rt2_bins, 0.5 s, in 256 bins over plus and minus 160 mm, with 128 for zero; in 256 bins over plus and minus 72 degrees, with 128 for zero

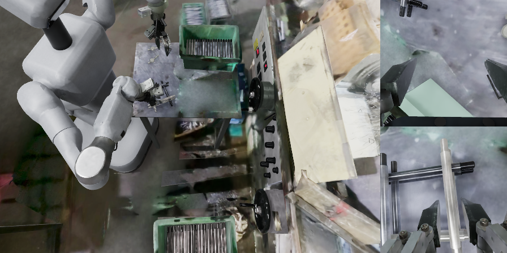R 293 88 54, 21 39 -90, 70 -70 -14, 27. L 213 322 135, 15 -29 -94, -83 48 -28, 79. Camera 639 -365 1113, -13 33 -94, 93 37 0

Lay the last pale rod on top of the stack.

0 127 126 137 128 128 128 169 128 128 128 128 128 128 23
